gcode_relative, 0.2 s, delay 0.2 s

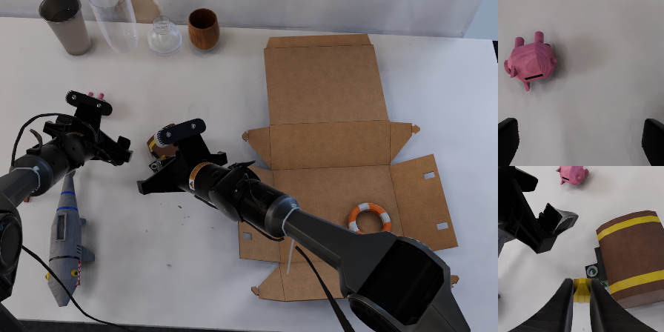R 351 161 123, 48 61 -63, 55 -77 -33, 11. L 437 315 62, 63 5 -78, -22 -95 -23, 89. Camera -3 3 857, 44 1 -90, 5 -100 2

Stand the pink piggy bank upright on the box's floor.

T1 G91 G1 X6.8 Y11.7 Z-3.9 A-2.2 B-2.0 C-2.7 S0.0
T2 G91 G1 X13.3 Y13.2 Z-3.5 A-1.9 B-0.5 C2.2 S89.4
